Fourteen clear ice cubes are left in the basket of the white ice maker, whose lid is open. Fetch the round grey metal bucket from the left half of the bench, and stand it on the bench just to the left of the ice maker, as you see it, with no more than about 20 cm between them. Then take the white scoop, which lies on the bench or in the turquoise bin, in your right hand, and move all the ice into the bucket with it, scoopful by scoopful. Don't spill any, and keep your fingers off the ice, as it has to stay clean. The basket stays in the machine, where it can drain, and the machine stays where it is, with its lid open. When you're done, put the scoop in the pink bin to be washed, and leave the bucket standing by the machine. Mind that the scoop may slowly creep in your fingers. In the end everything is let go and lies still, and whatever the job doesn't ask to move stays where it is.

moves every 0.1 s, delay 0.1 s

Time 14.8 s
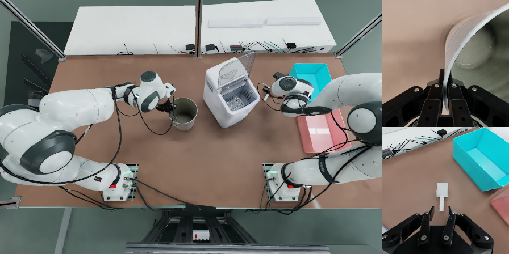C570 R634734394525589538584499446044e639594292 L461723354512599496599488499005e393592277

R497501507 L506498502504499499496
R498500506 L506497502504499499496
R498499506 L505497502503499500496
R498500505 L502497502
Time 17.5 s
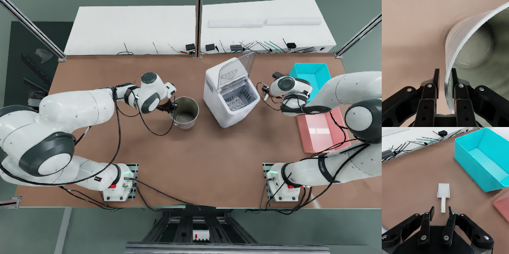C570 R634735396525589539584500446044e639595294 L463722355512599501599488500025e393592276

L499505497499500500513
L499506497
L499506497
L500505499
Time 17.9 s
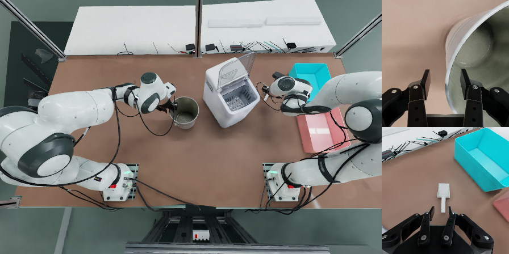C570 R634735396525589539584500446044e639595294 L462722354512599500599488500045e393592275

L501503500
L502502501
L503502501
L503501501
L503501501
L502501502
L501487502
L499472502
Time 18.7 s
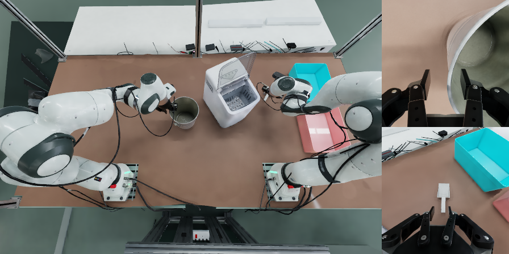C570 R634735396525589539584500446044e639595294 L462722354512599500599488500045e393592275

L498469501
L493457499
L488450498
L487455497
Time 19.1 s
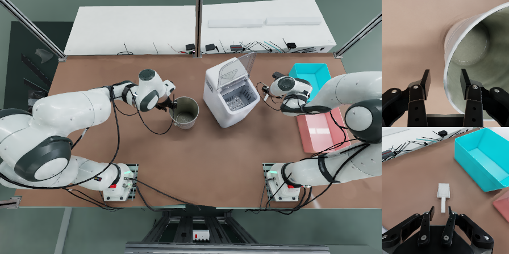C570 R634735396525589539584500446044e639595294 L462716355513599500599487501045e392591272

L475460498
L465467499
L459473500
R502507501 L453480500
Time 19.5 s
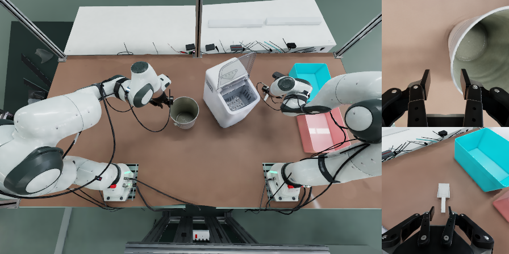C570 R634735396525589539584500446044e639595294 L457706356513599501599487501045e389589265

R504515503 L450484498
R505523505 L448487497
R506530508 L447488496
R506535511 L447488496
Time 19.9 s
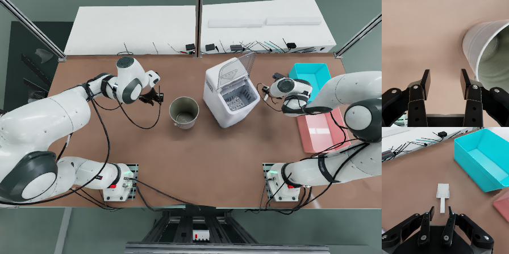C570 R635737395526588540584500446044e639596295 L443702359512599500599488501045e386589260

R505537514 L448487496
R504535516 L449487495
R502533515 L449487496
R502530515 L450487496
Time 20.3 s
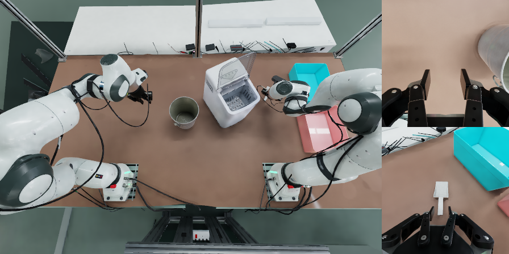C570 R637744396525588540584500446044e639599301 L428701360512599500599488501045e383589255

R501527514 L449487496
R501525513 L449488496
R500523511 L451488496
R499520510 L462490494
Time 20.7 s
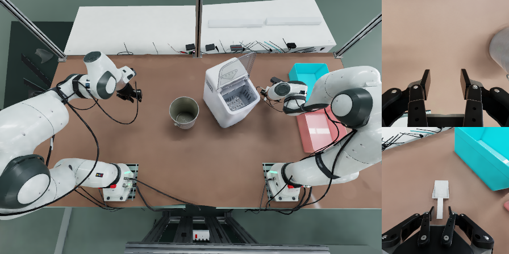C570 R638750398525588539584500446044e639602307 L414699362514599500599486502045e382589252

R499517509 L467491494
R499515509 L470492494500502503500
R499513508 L471492494500502503500
R499512508 L473492494500502503500
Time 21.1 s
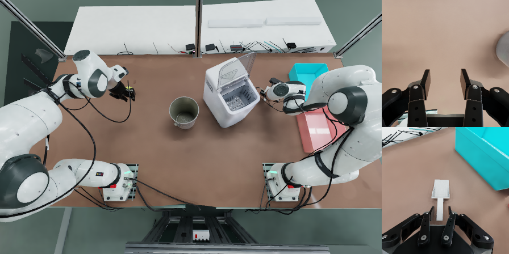C570 R638753398525588539584500446044e638604309 L405698363514599500599486502045e381589251

R499512507 L476492493500503502500
R499512507 L479492493500503502500
R499512507 L481492493500503502500
R499511507 L481492493499502502500
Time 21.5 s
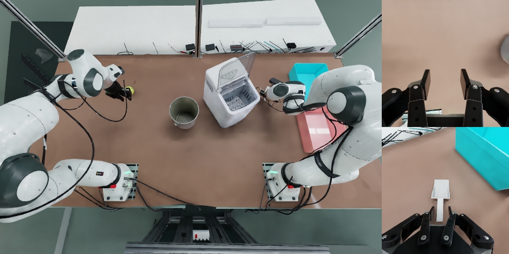C570 R638753399525588540584500446044e638605310 L401697363514599501599486502045e380589251

R499511507 L482492493499502503500
R499511507 L482492493500502503500
R499511506 L485492494500503502500
R499510506 L488492493500503502500
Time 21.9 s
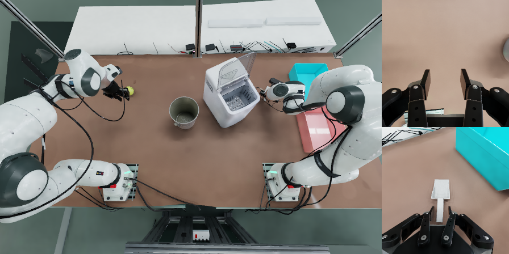C570 R638754399525588540584500446044e638605311 L398697363514599500599486503045e380589251

R499507504 L490492493500503502500
R499504503 L491492493500502502500
R499502502 L491492493499502502500
L491493493499502502500
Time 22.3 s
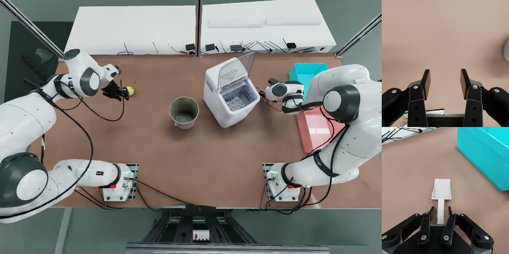C570 R638756400525589539584500446044e638607313 L397697363514599500599486502045e380589250

L493493494
L496495497
L499497498
hold
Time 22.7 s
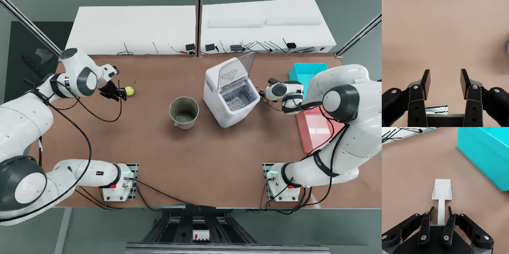C570 R637756400525588539584500446044e637607313 L395695362513599500599487501045e379589248

L502502500
L502502500
L502502500
L502502500
L502502501
L501502501
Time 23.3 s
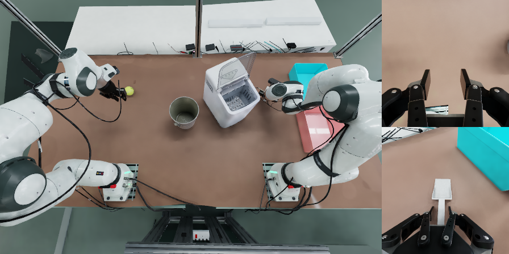C570 R637756400525589539584500446044e637607313 L395695361513599500599487500045e379589248

L500502501
L500502501
L500502501
L500502501
L500501502
L500501502
L500501502
L500501502
L500501502
L500500502
L500500502
